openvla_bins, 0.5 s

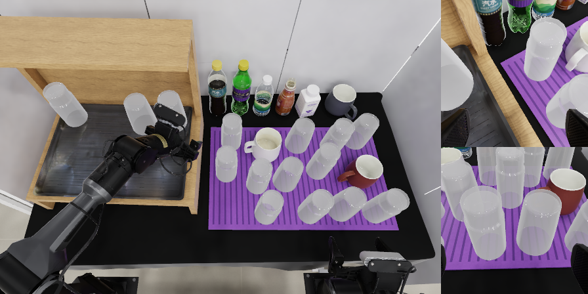R 311 222 642, 3 -54 84, 100 3 -1, 101. L -92 -24 738, 37 -17 91, 85 47 -25, 77. Camera 865, -1 -46 -89

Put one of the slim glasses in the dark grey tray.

128 128 128 128 128 128 255 163 146 137 128 139 147 195
